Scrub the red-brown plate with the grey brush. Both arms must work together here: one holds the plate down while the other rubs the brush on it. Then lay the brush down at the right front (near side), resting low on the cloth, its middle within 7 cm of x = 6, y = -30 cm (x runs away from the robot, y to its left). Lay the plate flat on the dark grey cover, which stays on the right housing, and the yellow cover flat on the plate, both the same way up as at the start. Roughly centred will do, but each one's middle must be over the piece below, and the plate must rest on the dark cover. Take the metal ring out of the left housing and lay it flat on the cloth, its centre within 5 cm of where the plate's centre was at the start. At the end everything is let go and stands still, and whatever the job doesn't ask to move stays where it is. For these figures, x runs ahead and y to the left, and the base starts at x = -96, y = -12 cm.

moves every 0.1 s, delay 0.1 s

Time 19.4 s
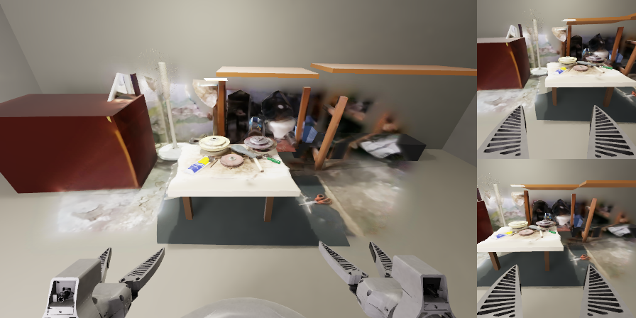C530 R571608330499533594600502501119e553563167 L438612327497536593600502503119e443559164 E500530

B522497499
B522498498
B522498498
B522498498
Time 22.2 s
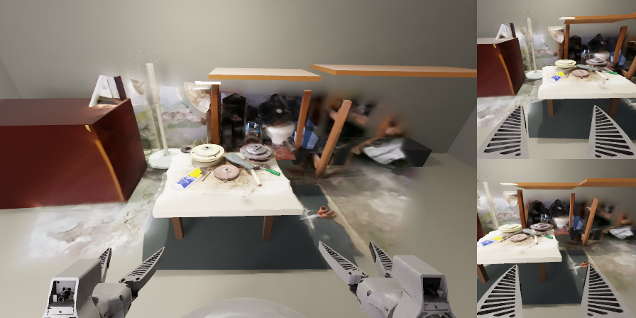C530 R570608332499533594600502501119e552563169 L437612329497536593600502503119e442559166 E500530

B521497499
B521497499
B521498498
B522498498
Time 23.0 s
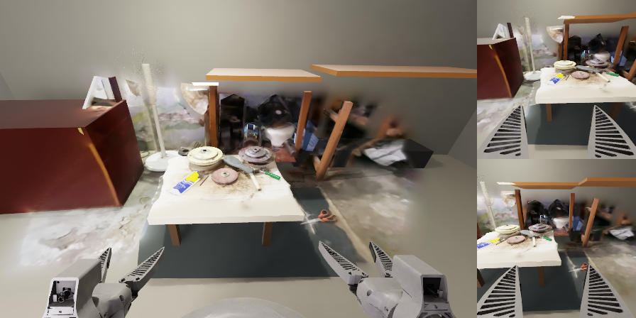C530 R574610332499533594600502501119e556565169 L441614328496536593600502503119e446561166 E500530

B522497498
B522497498
B522497498
B521498498
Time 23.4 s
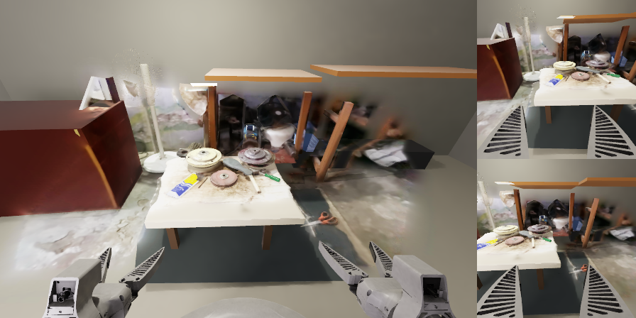C530 R571608332498533594600502502119e555563169 L439612327495536593600502504119e446559164 E500530

B521498499
B521498499
B522498499
B522497498
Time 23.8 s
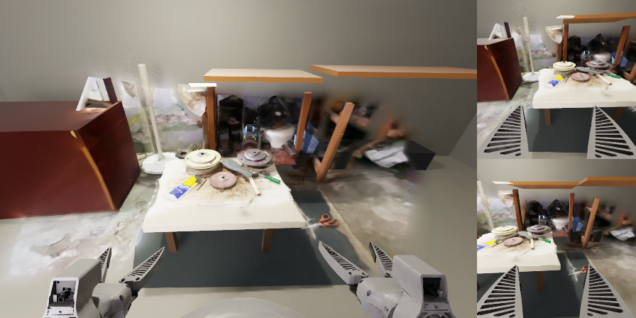C530 R574607329500533594600502500119e554562166 L441611327497536593600502502119e444558164 E500530

B522497498
B522497498
B522497498
B522498499
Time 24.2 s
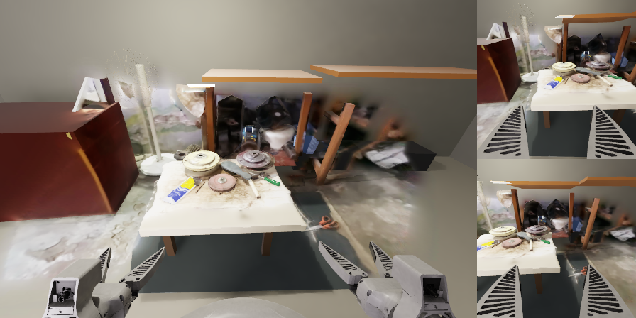C530 R573606331499533594600502501119e555561168 L440610328496536593600502503119e445557165 E500530

B522498499
B521498499
B521497498
B521497498
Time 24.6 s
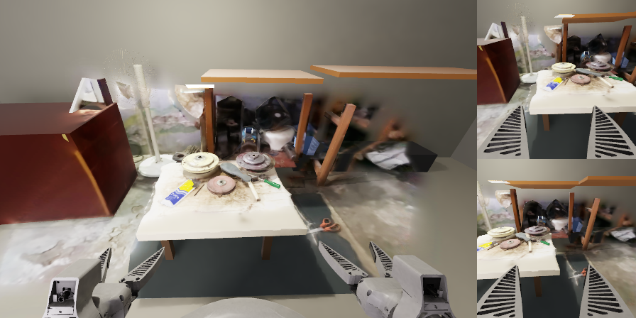C531 R570609331499533594600502500119e551564168 L437613327497536593600502503119e441560165 E500530

B522497498
B522497498
B522498499
B522498499
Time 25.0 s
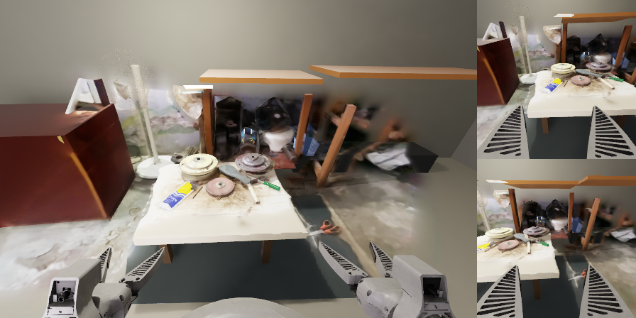C530 R571608330500533594600502500119e552563167 L439612327497536593600502502119e442559165 E500530

B522498499
B522498498
B522497498
B522497498
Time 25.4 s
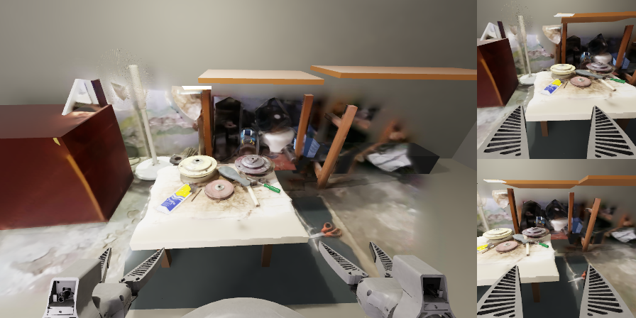C530 R569607335498533594600502502119e552562172 L437611331496536593600502504119e443558168 E500530

B521497499
B521497499
B521498499
B522498498
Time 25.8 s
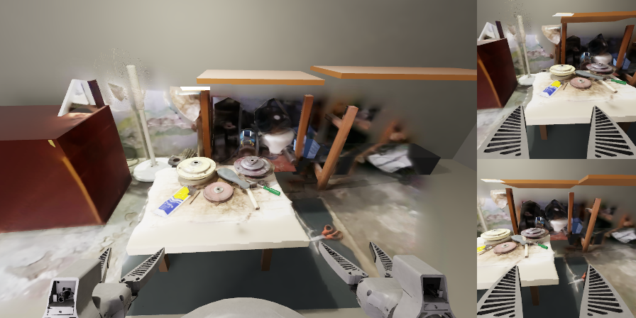C530 R570611329500533594600502500119e550566166 L437615326497536593600502502119e441562164 E500530

B522498498
B522498498
B522497499
B522497499
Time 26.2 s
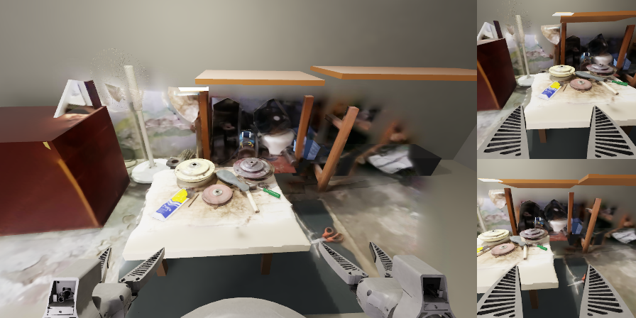C530 R569609330499533594600502501119e551564167 L436613326496536593600502503119e441560163 E500530

B522497498
B522497498
B522498498
B521498499
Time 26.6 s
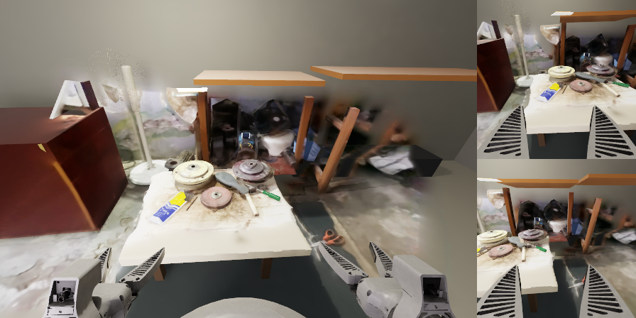C529 R573607331500533594600502500119e553562168 L440611328497536593600502502119e443558166 E500530

B521498499
B521498499
B522497498
B522497498
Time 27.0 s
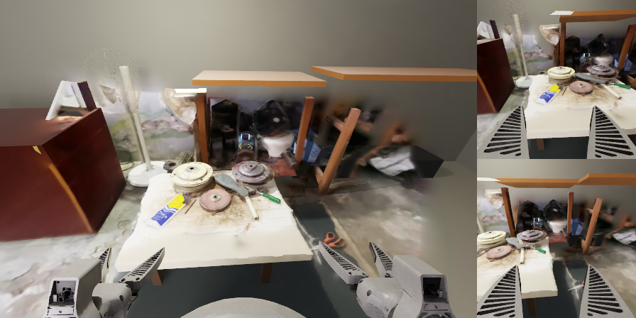C530 R567609329498533594600502502119e551564166 L435613325496536593600502504119e441560162 E500530

B522497499
B522498499
B522498498
B522498498
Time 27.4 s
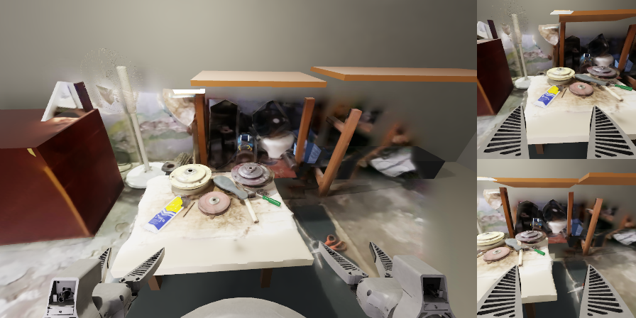C530 R571608329499533594600502501119e552563166 L438612326497536593600502503119e443559163 E500530

B522498498
B522497499
B522497499
B521497499
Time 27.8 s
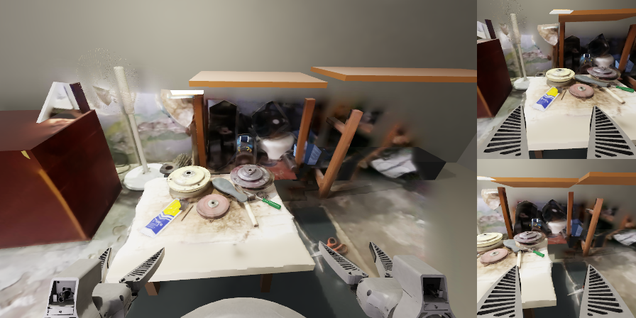C530 R573605334499533594600502501119e554560171 L440609331496536593600502503119e445556168 E500530

B521497498
B521498498
B522498498
B522498498
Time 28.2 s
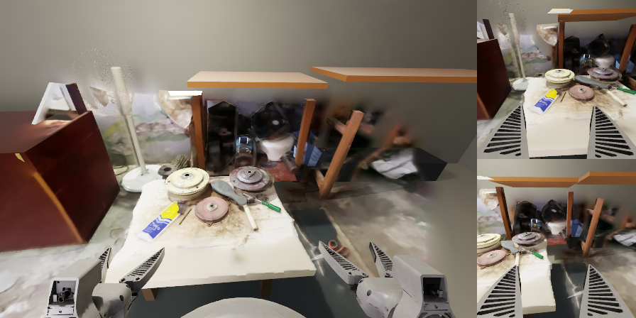C530 R568606335498533594600502502119e552561172 L435610330495536593600502504119e442557167 E500530

B522498498
B522497499
B522497499
B517498499
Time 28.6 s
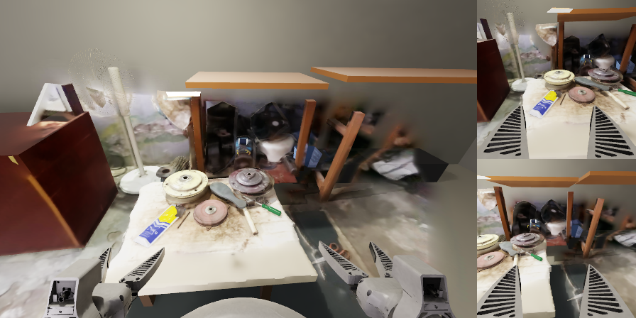C530 R568608329502533594600502497119e544563166 L435612329499536593600502500119e435559167 E500530

B512498499
B507499499
hold
hold
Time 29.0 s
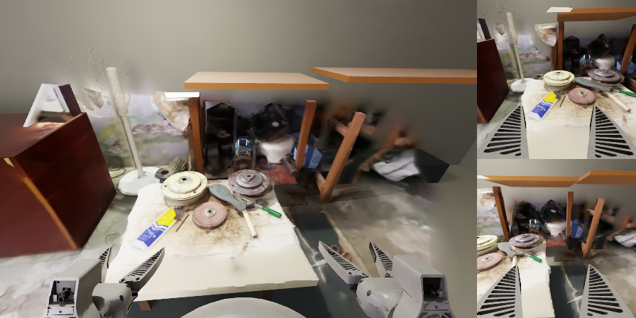C530 R569609330500533594600502500119e550565167 L437613328497536593600502502119e440561165 E500530

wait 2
R494503508499498500500 L502503506499502500500
R487507516498495499500 L503507513498504500500
R482507525498493499491 L506508520498506500488
R479508529498492498491 L508509523498506501488
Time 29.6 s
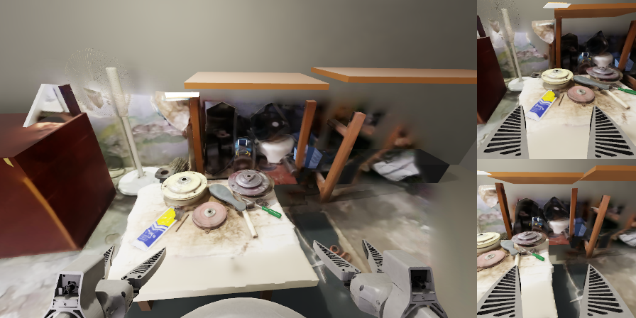C530 R566612334496536593600501504116e552572171 L437616331501538592600502498115e437566168 E500530

R480506528499492498500 L507509522498506501500
R480508527499492498494 L506509522498506500493
R480510528498492499494 L507511523498506500493
R479510528498492499500 L507510523498506501500
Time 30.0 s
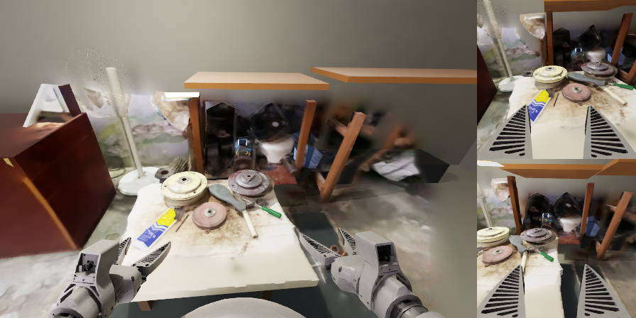C530 R558616344487539591599499514105e559588183 L439620339508542591599503490101e431579178 E500530

R478509529498492499493 L506510523497506501492
R477509529497491499493 L506510523497507501491
R478508528497491499500 L506509523498507500500e477518533
R478508529498492499493 L506510523498506500492
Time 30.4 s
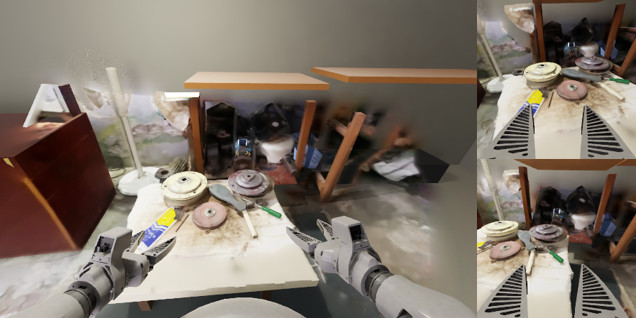C530 R550621355478543587597498526096e565601200 L442625348515546588598504481090e423589190 E500530

R478509530498492499493 L506511523497506501492
R479509528498492499500 L507510523497506501500
R479509528498492499494 L507510523498507501492
R478510529497492499494 L507511523498507501492
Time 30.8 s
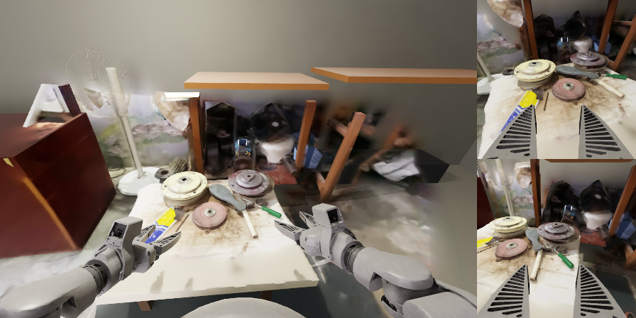C530 R542625367469547583593498536087e571608217 L444630357522549584596504473079e415594204 E500530

R480509528497492498500 L506511522497506501500
R480508528498492498493 L506510522497506500492
R479509529498492499493 L506510523497507500492
R480509528498492499500 L505510522497506501500
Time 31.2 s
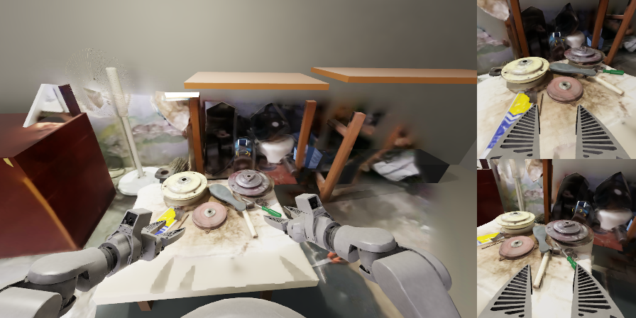C530 R533630377461551577589498546077e574611235 L447635365529553580593503464066e409596217 E500530

R481508529498492499493 L505510523497506501492
R480507530498492499493 L505510523497506501492
R481506529498492499500 L504509523498506501500
R480506529498492499494 L505509522498506501492
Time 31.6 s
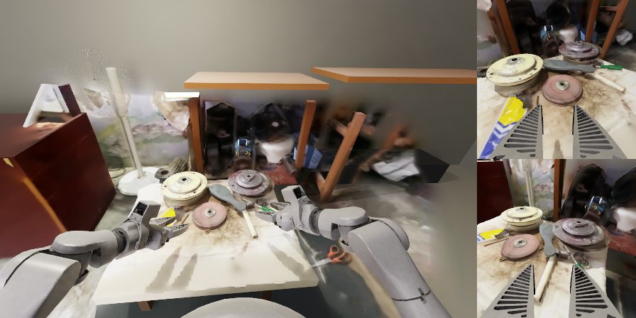C530 R525636388454555569583499556068e577610251 L449640374535557574590502456055e404596231 E500530

R480506530498492499493 L505508524498506501492
R481505530498492499500 L504507524498506500500
R481505530498493499494 L504506524498506500492
R480505531499493499494 L504507524498506501492
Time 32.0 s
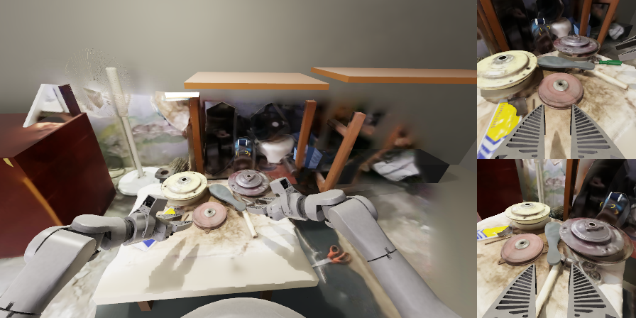C530 R517640399447559561576500565060e577606267 L452645382541561568586501448045e400594243 E500530

R480505530499494499500 L503505524499506501500
R482504528500496499500 L501502519499504501500
R482503524 L500500514
R483503518500499500500 L500500509500502500500
